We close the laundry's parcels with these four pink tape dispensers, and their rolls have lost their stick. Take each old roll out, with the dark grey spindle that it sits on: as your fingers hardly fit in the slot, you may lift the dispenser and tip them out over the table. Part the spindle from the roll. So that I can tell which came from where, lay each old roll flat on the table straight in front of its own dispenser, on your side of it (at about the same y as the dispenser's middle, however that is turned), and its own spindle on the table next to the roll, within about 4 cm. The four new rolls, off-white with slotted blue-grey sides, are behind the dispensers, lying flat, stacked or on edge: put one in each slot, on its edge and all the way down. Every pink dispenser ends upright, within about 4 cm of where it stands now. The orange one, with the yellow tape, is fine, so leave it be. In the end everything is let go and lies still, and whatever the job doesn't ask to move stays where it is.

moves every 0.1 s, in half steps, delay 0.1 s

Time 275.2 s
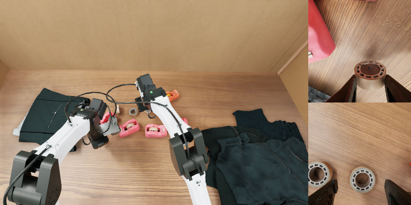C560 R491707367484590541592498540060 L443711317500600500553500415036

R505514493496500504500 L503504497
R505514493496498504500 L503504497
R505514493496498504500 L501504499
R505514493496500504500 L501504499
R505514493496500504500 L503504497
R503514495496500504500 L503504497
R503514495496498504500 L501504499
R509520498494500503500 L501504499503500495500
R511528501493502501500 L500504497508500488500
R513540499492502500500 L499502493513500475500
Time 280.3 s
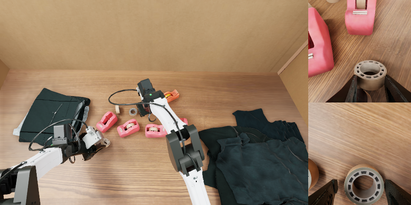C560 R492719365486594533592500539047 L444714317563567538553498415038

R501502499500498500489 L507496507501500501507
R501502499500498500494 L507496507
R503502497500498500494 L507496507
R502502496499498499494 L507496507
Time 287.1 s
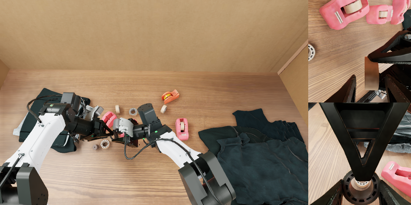C560 R459687316409541497497501600042 L457685316570572501572430503037

L500494500
L500494500
L500494500
L500494500
L500494500
L500494500
L500496500
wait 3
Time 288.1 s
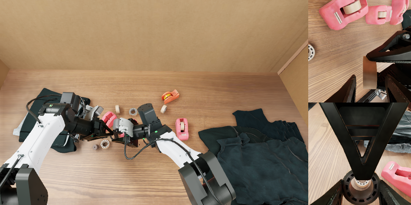C560 R459687316409541497497501600042 L457685316570572501572430503037

L500500500500500500472
L500500500500500500472
L500500500500500500488
L500500500500500500495
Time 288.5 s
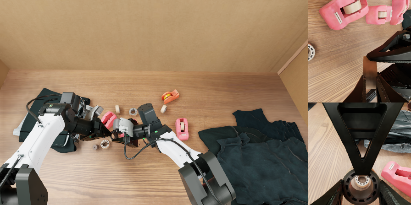C560 R459687316409541497497501600042 L457685316569572501572431503015

L500500500500500500495
L500500500500500500495
R500500500500500500516 L500500500500500500504
R500500500500500500516
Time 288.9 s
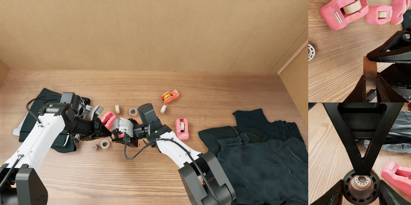C560 R459687316409541497497501600052 L457685316569572501572431503015

R501500501500500500510
hold
R500498500
hold
R511490501 L497502500
R523482501 L494504500
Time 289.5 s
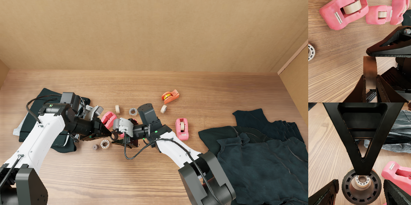C560 R460688315409541496497503600057 L457685316569572501572431503015

R552462504500508497500 L489510502503502500500
R580438509502516496500 L483514505504502502500
R617436516497544484500 L474516528522514515500
R633444520494566473500 L462520550537522526500
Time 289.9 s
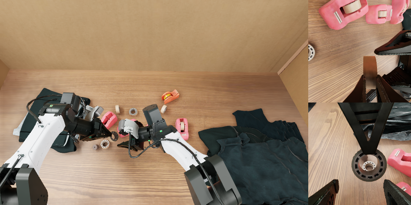C560 R470686313411546498504511599057 L457685317569572501572431500015

R646472522484586458500 L449520586561536544500
R653492530479598449500 L440518613576548558500
R661504536476608443500 L435524623583554568500
R669506536476612441500 L432530622585556574500
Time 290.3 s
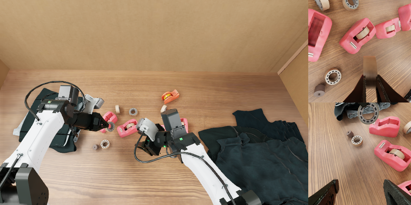C560 R494685311435572523552520583057 L450685334552582524582461457015

R675506536478614442500 L444540599571550568500
R678500539482614441500 L455548578555542561500
R645494545494594452500 L469566541529528544500
R612490550505576463500 L482584513507516532500
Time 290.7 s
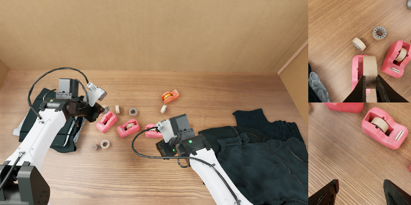C560 R515691311470591529586512550057 L445685347539581544577497436015

R574492544508550476500 L489580499496508520500
R549494534511532485500 L492566500494504514500
R532486530510520491500 L492550500494502511500
R526484525510514493500 L490542501494500508500
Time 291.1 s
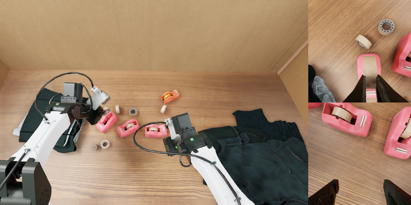C560 R521693313483593532593505535057 L445691346537582543575502433015

R523484522510512493500 L492540500494500508500
R520484522509510495500 L490538501494500508500
R520484522509510495500 L490536501494500508500
R519484521510510496500 L491534502494500508500
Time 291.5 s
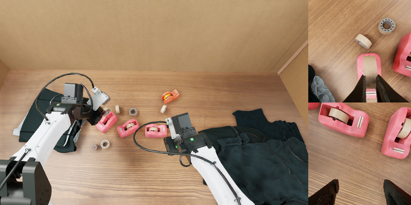C560 R521693313484593533594504534057 L445692346536583543575502433015

R519482521510510496500 L491534502494500508500
R519482521510510496500 L491534502494500508500
R519482521509508495500 L491534502494500508500
R519482521509508495500 L491534502494500508500
R519482521510508496500 L491528502495500507500
R519482521510508496500 L494516503
R519482521509508495500 L497506503
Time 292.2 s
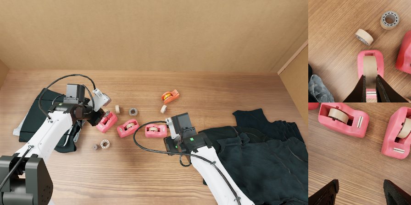C560 R521693313484593533594504534057 L444696346534585541575503433015

R519482521509508495500
R519482521510508496500
R519482521510508496500
R519482521510508496500
R519482521509508495500
R519482521509508495500
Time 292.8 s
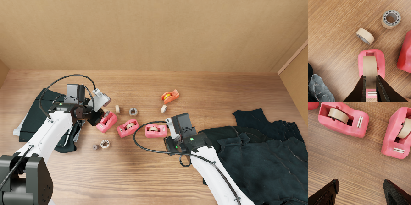C560 R522693314484593533594504534057 L444696346533585541575503433015

R515482519510508496500
R513482518509506498500
R512482516509506498500
R512484516509506498500
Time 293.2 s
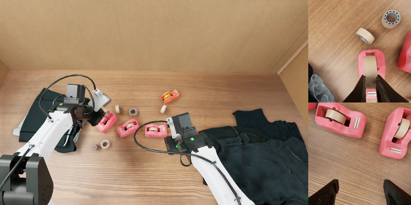C560 R522693314485593534594503533057 L444696347533585541574503433015

R512484516509506498500
R511484515509506498500
R511484515507506496500
R511484515507506496500
R511484515509506498500 L504502499
R511484515507506499500 L507506499499502499500
R509484513507504499500 L509510498
R509484513507504499500 L509512495494502500500
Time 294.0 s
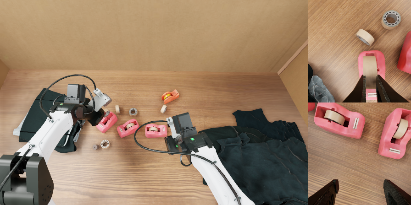C560 R523693314485593534594503533057 L445697347533585541574503433015

R509484513507504499500 L507512496
R509484513507504499500 L504510496
R509484513507504499500 L502506496
R506484513507504499500 L502502496
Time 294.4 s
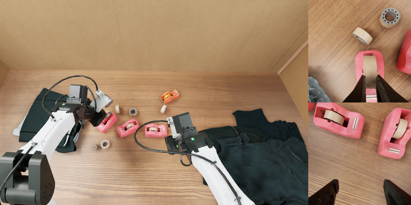C560 R523693315486593534595503532057 L445698347534586539574502432015

R505484512506504497500 L502502496
R504486510506502497500 L502502496
R501484510506502500500
R500486508 L502502496
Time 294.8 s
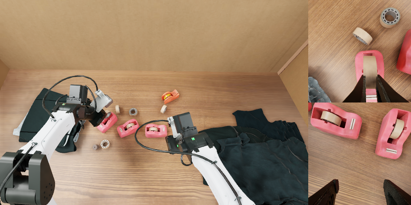C560 R524693315487593535595502532057 L445698347534586539574502432015

R500486508
R500484508
R500486508
R500484508
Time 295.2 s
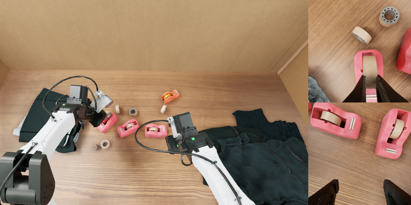C560 R524693315487593535595502531057 L445699346534586539574502432015

R500484508
R500486508
R500484508
R500486508
R500484508
R500486508
R500484508
R500486508
R500486508
R500486508
R500484508
R500484508
R500486508
R500486508
R500486508
R500486508 L500504500
R500486508 L500510500497500500500
R498486507 L500510500
R498488504 L500516500
R500492503 L501522499494500500500
R500496503 L500522497494500500500
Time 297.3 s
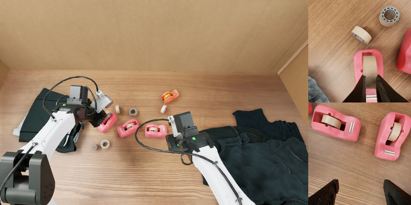C560 R524692316486592536595502531057 L445699346534586539574502432015

R499496501 L500526497493500501500
R499496501 L500530497492500500500
R499496501 L500534497492500500500
R499496501 L500530500493500501500
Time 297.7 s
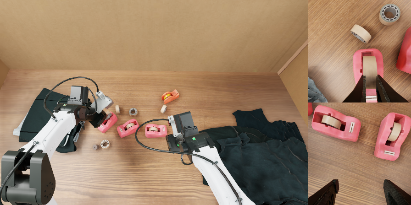C560 R524692316486592536595502531057 L446701346534586537574501432015

R499496501 L500530500493500501500
L500530500493500501500
L500532500493500501500
L500528500494500500500
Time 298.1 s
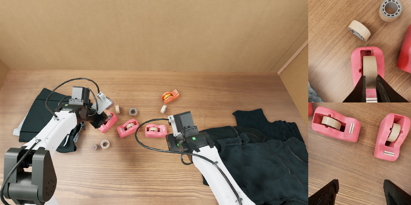C560 R524691316487592537595502531057 L446704345533587535574499432015

L499528501494500500500
L500530500493500501500
L500534500492500500500
L500528500493500501500
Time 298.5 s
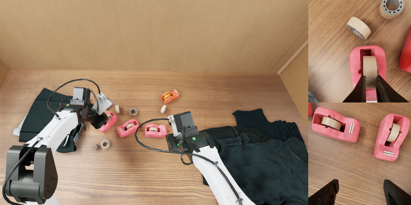C560 R524691316487592537595501531057 L446707345533588534574498432015

L500520503
L500512503
L500512503
L500512503
L500512503
L500512503
L500512503
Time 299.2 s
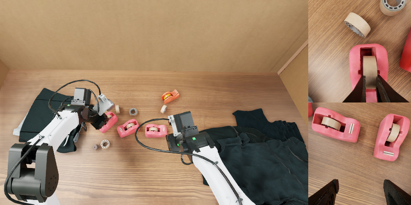C560 R524691316487592537595501531057 L446708345533589532574497432015

L500508503
L500502506
L500496506
L500496506
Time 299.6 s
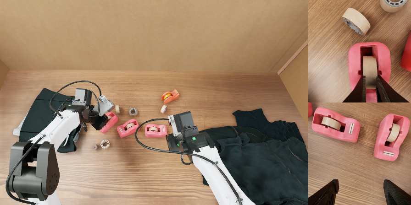C560 R524691316487592537595501531057 L446710345533589531574496432015

L500496506
L500496506
L500496506
L500496506
L500496506
L500494506
L500494506
L500494506
L498496504
L498496504
L497496503
L498496504
L498496504
L497496503
L497496503501500499515
L499496501501500499515
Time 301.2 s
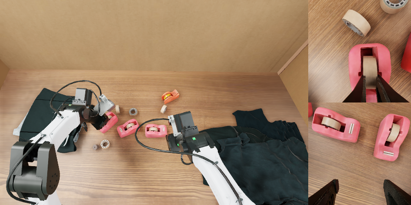C560 R524691316487592537595501531057 L446710345533589531573496432020

L499496501501500499510
L497496503
L497498503
L497496503
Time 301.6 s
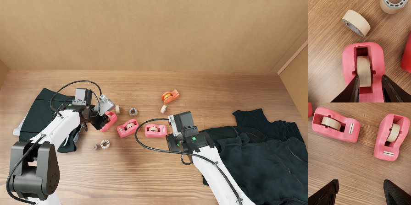C560 R524691316487592537595501531057 L446710345533589531573496432029

L498466513507500499500
L499436525513500499500
L501408526514498498500
L503392519511494498500
L520400504500476492514
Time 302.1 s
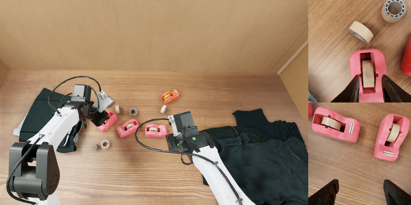C560 R524691316487592537595501531057 L446703348533589532574497432029

L535406500492456485514
L560438489473424476506
L573468480456398469500
L579490472445380466500
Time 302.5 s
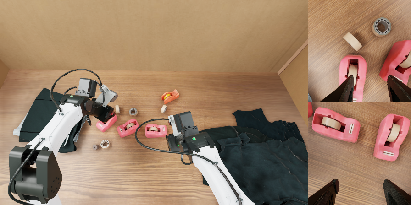C560 R524691316487592537595501531057 L457696346533590530588482455042

L579504472438370464500
L564524475441378470500
L549542477445392477500
L526546482461422487500
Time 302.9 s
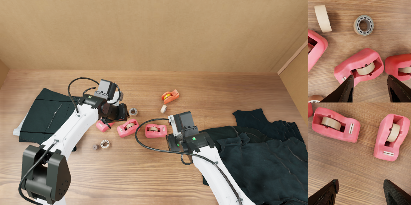C560 R524691316487592537595501531057 L472699340534592520590462520042

L515542489475446493500
L503532495487468498500
L495536488490482501500
L489534485491490505500
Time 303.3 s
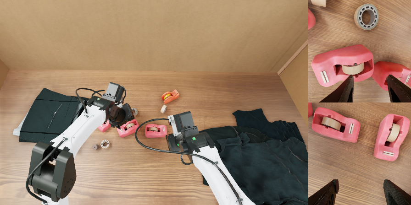C560 R524691316487592537595501531057 L475702341534592520584460537042

L488528487494494505500
L489522488494496505500
L488520489496496504500
L488518489497498505500
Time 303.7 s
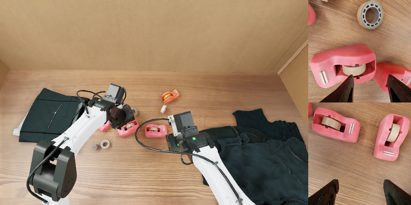C560 R524691316487592537595501531057 L475702340534592520584461538042

L488518489497498505500
L488518489497498505500
L488518489497498505500
L488518489497498505500
L489516491497498505500
L489516491497498505500
L490512492
L490512492
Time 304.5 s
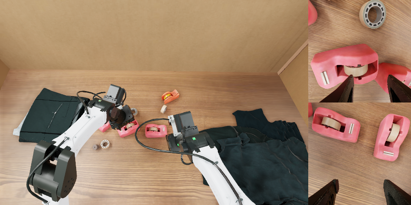C560 R524691316487592537595501531057 L474703340533592520584461538042

L490512492
L492510494
L492510494
L493506495
L495506497
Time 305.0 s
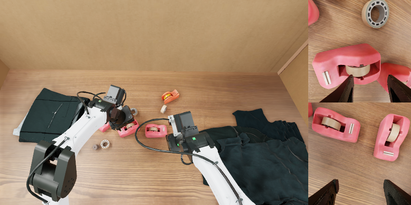C560 R524691316487592537595501531057 L474704339532593519584462539042

L495504497
L495504497
L495504497
L495504497
L495504497
L496502498
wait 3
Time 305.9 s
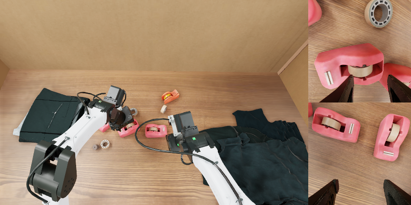C560 R524691316487592537595501531057 L473705339532593519584463539042

L499506499
L499512499497500500500
L500516497496500501500
L500518497494500503500
L500522497494500503500
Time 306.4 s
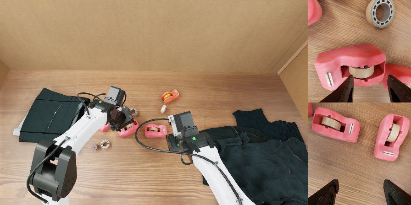C560 R524691316487592537595501531057 L473707339531593518585464540042

L500522497494500503500
L500520497494500503500
L500520497493500501500
L500518497
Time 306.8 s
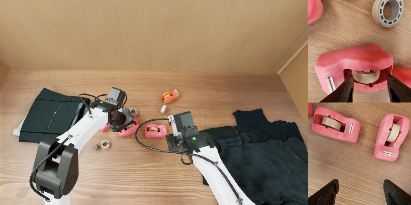C560 R524691316487592537595501531057 L473710338530594516585466541042

L501514499
L501508499
L500506500
L500506500
L500506500
L500506500
L500506500
L500504500
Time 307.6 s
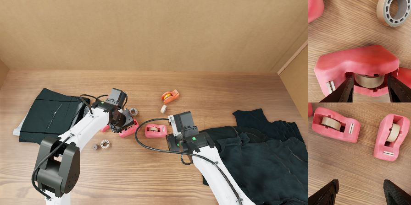C560 R524691316487592537595501531057 L473711338530594514585467541042

hold
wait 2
L501500501500500500495
L501500501500500500495
L501498501500500500494
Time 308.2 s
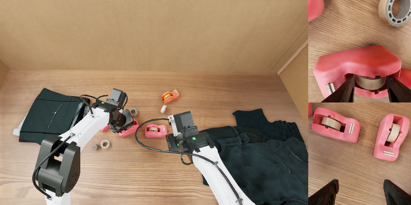C560 R524691316487592537595501531057 L473712338530594514585467541038

L501496501500500500494
L500498503500500500494
L500498503500500500494
L500498503500500500495
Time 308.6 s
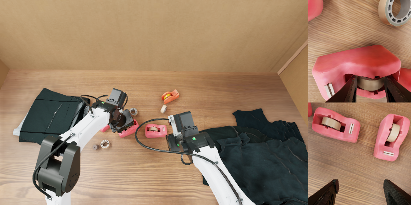C560 R524691316487592537595501531057 L473712338530594514585467541035

L500498503500500500495
L500498503500500500507
hold
hold
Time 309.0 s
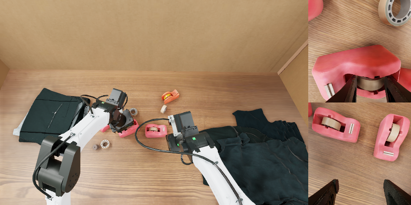C560 R524691316487592537595501531057 L473712338530594514585467541035

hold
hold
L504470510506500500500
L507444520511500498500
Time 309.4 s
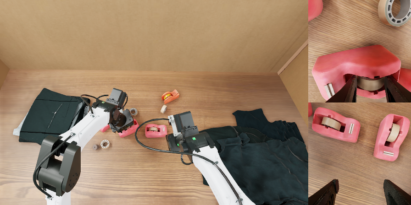C560 R524691316487592537595501531057 L473712338530595513585468541035

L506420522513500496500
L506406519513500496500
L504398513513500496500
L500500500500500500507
